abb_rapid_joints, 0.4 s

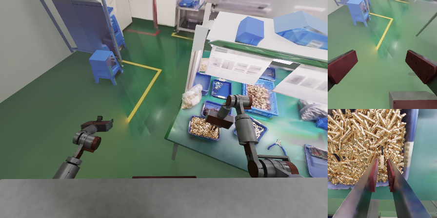R joints 126 -87 -88 -60 2 96 18, 503 -340 47, 0 1 -100, -38 -93 -1, 14. L joints -81 -90 104 -100 15 45 -19, 549 405 78, 73 -1 -68, 0 -100 2, 84. Torso joints 192. Base. Camera 62 2 886, 59 0 -81, 0 -100 0
T_ROB_R: MoveAbsJ [126.1,-86.7,-87.6,-59.5,1.6,95.8,18.4], vmax, fine, tool0;
T_ROB_R: g_MoveTo 14.4;
T_ROB_L: MoveAbsJ [-80.7,-90.1,103.8,-99.8,15.1,45.3,-19.4], vmax, fine, tool0;
T_ROB_L: g_MoveTo 84.0;
Set_torso [192.5];
Set_base [0.0,0.0,0.0];

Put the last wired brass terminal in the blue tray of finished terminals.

T_ROB_R: MoveAbsJ [126.1,-86.7,-87.6,-59.2,1.6,95.4,18.4], vmax, fine, tool0;
T_ROB_R: g_MoveTo 12.8;
